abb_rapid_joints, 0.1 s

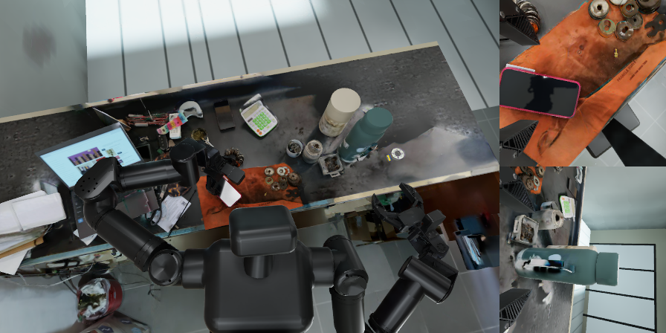R joints 42 -9 -74 -139 -41 34 63, 262 -447 210, 90 34 -28, 35 -93 -1, 103. L joints 87 124 81 -133 15 39 -70, 319 113 66, -14 -18 -97, -82 57 1, 103. Camera 8 15 1186, 32 0 -95, -1 -100 -1
T_ROB_R: MoveAbsJ [42.3,-9.3,-73.8,-138.9,-40.9,34.0,62.7], vmax, fine, tool0;
T_ROB_R: g_MoveTo 103.0;
T_ROB_L: MoveAbsJ [87.2,123.8,81.2,-133.4,15.0,39.4,-69.6], vmax, fine, tool0;
T_ROB_L: g_MoveTo 102.5;

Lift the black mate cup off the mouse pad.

T_ROB_L: MoveAbsJ [86.2,125.0,83.4,-133.9,17.5,44.2,-69.5], vmax, fine, tool0;
